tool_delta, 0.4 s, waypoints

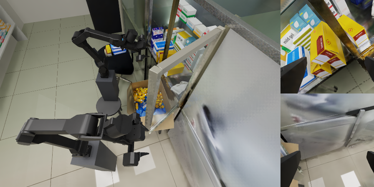R 23 533 127, 77 64 -2, -2 -1 -100, 86. L 61 607 792, 86 46 22, -8 54 -84, 74. Camera 824, 0 83 56, 100 0 0

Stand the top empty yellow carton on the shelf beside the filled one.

L465492529519506530494
